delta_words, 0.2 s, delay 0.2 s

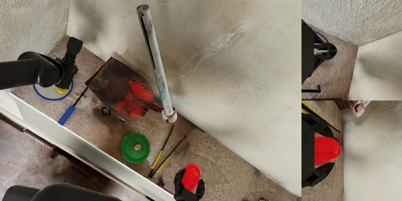R 588 915 31, 48 18 86, 87 0 -49, 90. L -8 958 480, -4 81 59, 97 17 -16, 0. Camera 1004, 36 87 33, 92 -39 0

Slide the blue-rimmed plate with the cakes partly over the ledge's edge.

R near 1 tipaway 0 close 10 L right 1 down 25 away 5 tipnear 1
